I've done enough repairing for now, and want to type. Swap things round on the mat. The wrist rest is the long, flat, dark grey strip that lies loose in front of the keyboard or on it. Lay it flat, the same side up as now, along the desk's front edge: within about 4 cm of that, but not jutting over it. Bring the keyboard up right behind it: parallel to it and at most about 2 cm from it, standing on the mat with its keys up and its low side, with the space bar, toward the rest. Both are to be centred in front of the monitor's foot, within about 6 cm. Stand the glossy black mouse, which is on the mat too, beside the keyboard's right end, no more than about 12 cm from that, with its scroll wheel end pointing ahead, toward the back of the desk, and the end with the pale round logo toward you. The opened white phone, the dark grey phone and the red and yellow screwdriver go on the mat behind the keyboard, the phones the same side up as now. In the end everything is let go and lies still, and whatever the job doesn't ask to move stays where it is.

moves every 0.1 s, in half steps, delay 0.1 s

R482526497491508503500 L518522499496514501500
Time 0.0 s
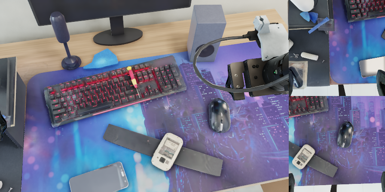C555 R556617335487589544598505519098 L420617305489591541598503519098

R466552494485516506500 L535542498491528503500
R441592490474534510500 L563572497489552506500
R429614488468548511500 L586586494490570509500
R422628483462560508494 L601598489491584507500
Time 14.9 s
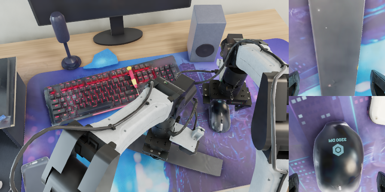C555 R560685360496600498600504492089 L508682333498600506465505406084

R501540496 L491540492
R501522494 L491542492
R500508498498500500494 L491534490
R502506500500500500494 L490524490
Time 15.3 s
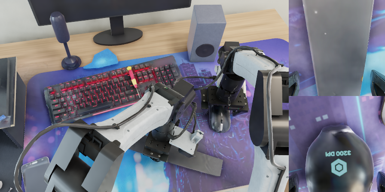C555 R560690360496600497600504492087 L508687333498600506465505406084

R502506498500500500488 L491516490
R501504496498500500488 L491514492
R500502498498500500488 L491512492
R502502500500500500488 L491514492
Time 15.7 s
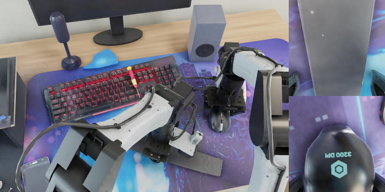C555 R560691359496600497600504492071 L508688333498600506465505406084

R502502500500500500488 L493510493
R502502500500500500488 L495508495
R502502500500500500488 L493508495
R502502500498500500494 L495508495
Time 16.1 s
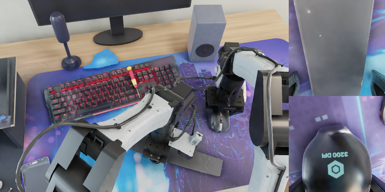C555 R560691359496600497600504492063 L508689333498600505465504406084

R500502500500500500494 L495508495
R500502500500500500494 L495508495
R500502500498500500504 L495508495
L495508495
L495508495
L495508495
L495508495
R502474514506500501500 L495502495
R502448527510500500500 L495496495
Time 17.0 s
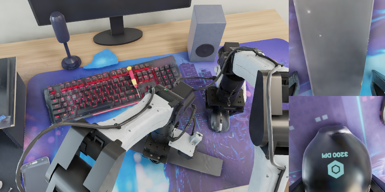C555 R560691360496600497600504492063 L508689333498600505465504406084

R515422517510516500500 L495496495498500502494
R527402509512532500500 L495496495498500502494
R535412496512560500500 L494496497500500502488
R543418497516586499500 L496496497500500500488
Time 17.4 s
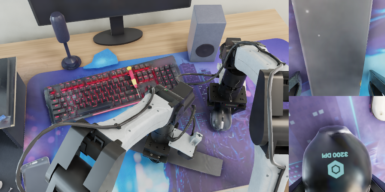C555 R562686358496600493599503485063 L508689333498600505465504406076

R546426494518602499500 L496496497500500502488
R547436484516608499500 L496496497500500502488
R547448472512612500500 L496496497500500500488
R547458465510614500500 L498496500500500500488
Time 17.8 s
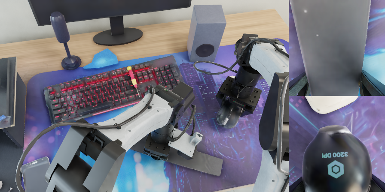C555 R568681355495600498581502442063 L508689333498600505465504406058

R547464461508614499500 L505470507504500499488
R550466460508614499500 L513446518507500493494
R549468462508614499500 L515394521509500493494
R547472463509616497500 L522348528514500490494
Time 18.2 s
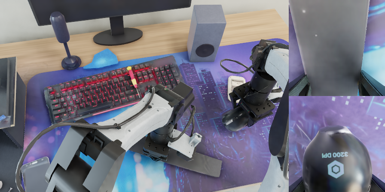C555 R574681349495600498545500411063 L507688331496600503465501406057

R542478469509614495500 L514346502514480488504
R539480474509614495500 L501366470514462488500
R539494474509594495500 L483412424512434492500
R541508473511576496500 L473448396509412493500
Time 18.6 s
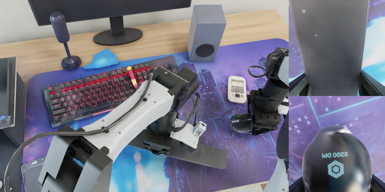C555 R580682343496600498485497401063 L505670327495600502473501404057

R530514479509548495500 L474496402507418495500
R519514485509528495500 L477528423505428497500
R511510496509514495500 L484552453505452495500
R507514493507508497500 L491562470507470495500
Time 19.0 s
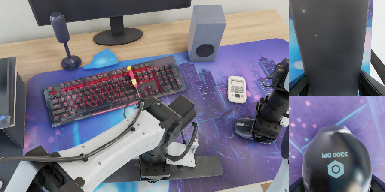C555 R583689341497600500463499407063 L500675309493600501506501400057

R507504495505506497500 L500544488507482493500
R505498493503506496500 L505524497507488493500
R505494495502504498500 L511512508507492493500
R505494495 L512512510507494493500
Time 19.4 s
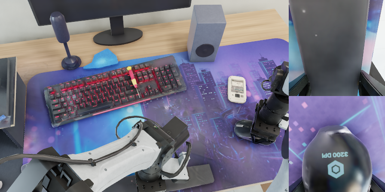C555 R583690341498600502461501408063 L498686304492600500515501401057

R505494495 L510504510507496495500
R505494495 L509498508505496497500
R505494495 L509494510505496497500
R505494495 L509494510505496497500
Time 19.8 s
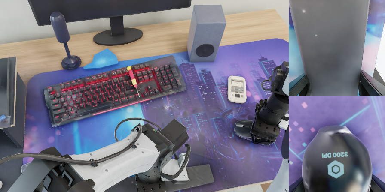C555 R583690341498600502461501408063 L498688304493600502515503401057

R505494495 L509494510505496497500
R503494494 L509492510505496497500
R502494498 L507492507
R502494500 L507494507
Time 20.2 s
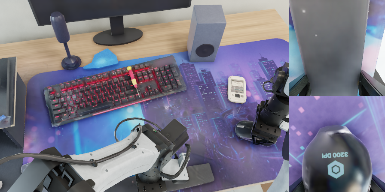C555 R584691340498600502460501408063 L498688304494600502516503401057

R502494502 L505494507
R502494502 L505494507
R502494502 L503494507
R502494502 L503494505
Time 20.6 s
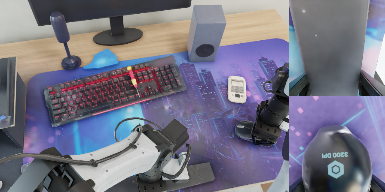C555 R584691340498600502460501408063 L498688304494600502517503402057

R502494502 L503494505
R502494502 L503494505
R502496502 L503494505
L503494505
L503494505
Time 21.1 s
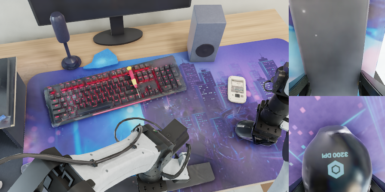C555 R584690340498600503460502408063 L499688305494600502517503402057

L503494505
L503494505
L502496502
L502496502
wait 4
R500498502502500498522 L500498500500500500519
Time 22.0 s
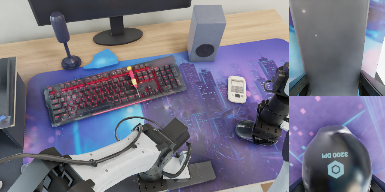C555 R584690340498600503460502408063 L499687305495600503517504402057

R500498502502500498522 L500498500500500500519
R500500500500500500513 L498498498500500500511
R498504500 L497502495
R502476511502500498500 L503478505500500498500
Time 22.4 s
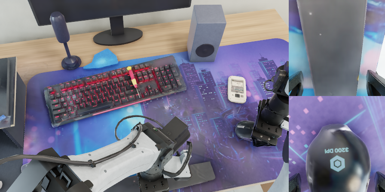C555 R584689340499600504460503408084 L500686306496600504517505402075

R506446521509500497500 L512454512505500495500
R494394534511500496500 L506406523505500493500
R479354539511500496500 L491372529505500495500
R445378551521468497495 L456392557512474490500
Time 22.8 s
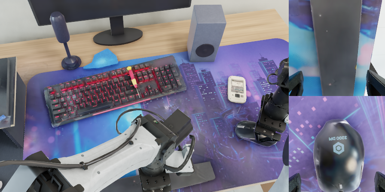C555 R584680341499600503460502409084 L500677307496600504517505402075

R414422562533436499495 L424426586519446485500
R382470561530412501491 L389472601517426485507
R364492562530398501494 L378496605513416482507
R351508554529394497492 L371514600507414481507
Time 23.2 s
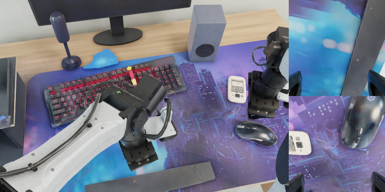C555 R572666352499598521488521403075 L489662321504598517543514411079

R350512547528392493494 L369522591504414478500
R352510546531394487491 L375522590503416472506
R354508546532394481494 L380526587502418466500
R354508544533396473492 L384530588499420459506
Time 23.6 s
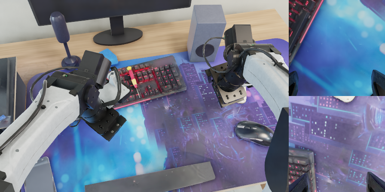C555 R549667364490592538540538417064 L467661338505595531580514442087

R356512544534398467494 L387536592496422455500
R363522543535402459491 L389534601496424451505
R369538544535408451494 L393528605499426447500
R373546543536412443492 L404534597499432447505
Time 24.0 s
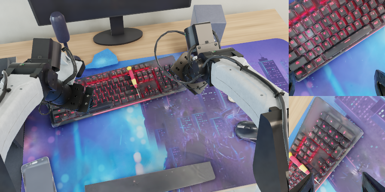C555 R525663375478581554579547461053 L446663354509592539598498481094

R372544547539414438494 L414546589499436445500
R378534550541420436492 L443560561495456459500
R383522557545426437495 L467570539493474470500
R408512551540442446495 L489556518493490483500
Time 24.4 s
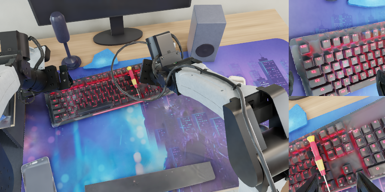C555 R503667384473574562596527508042 L432666367514588546597478512098

R430512539530456454500 L500542510494496487500
R463514524518472469500 L501530504495498491500
R481512517510484479500 L501528504495498491500
R490512512504490489500 L499530504495498493500
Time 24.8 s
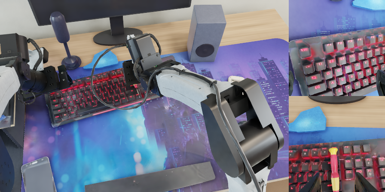C555 R494667389473569567595506531039 L432669369516587546596475514098

R488512512503494492500 L499530504495500493500
R486514510501494496500 L500526502495500495500
R486514510501494496500 L498518500
R489514504 L496506501
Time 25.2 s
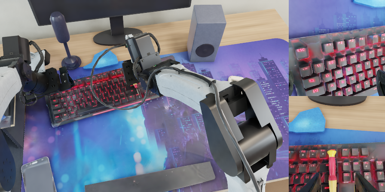C555 R494667390474569568594503533039 L433672369518588544595473515098

R491508503
R492500501
R494498501
hold
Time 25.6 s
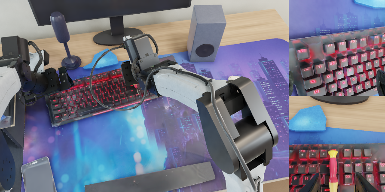C555 R493668391474569568594501535039 L432672369519588544595472515098

hold
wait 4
R490526509
R481552519
R486568512
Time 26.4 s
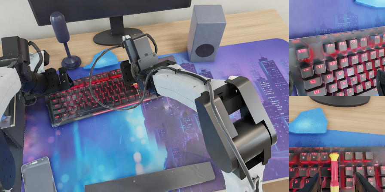C555 R491669392474568569594501535039 L432672369519588544595472515098

R494570501
R501550496
R506546491
R509554485492500499500
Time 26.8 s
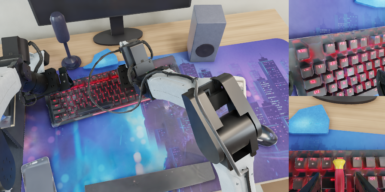C555 R489676395472566570594502535039 L432673369519588544595472515098

R509564483490500496500
R511558482489500496500
R512546480490502496500
R511532482492502497500
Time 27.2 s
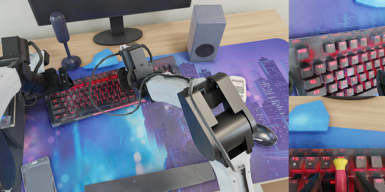C555 R488680396472567569593502535039 L432673369519588544595472515098

R513528482492502499500
R511528482492502499500
R511528482492502499500
R508520487494502499500
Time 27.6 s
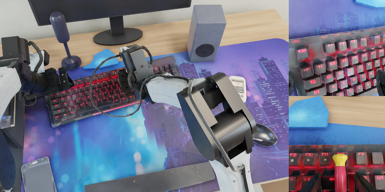C555 R489682395473567569594502535039 L432673369519588544595472515098

R509520485492500497500
R508520487492500497500
R508518487494500497500
R508518489494500497500
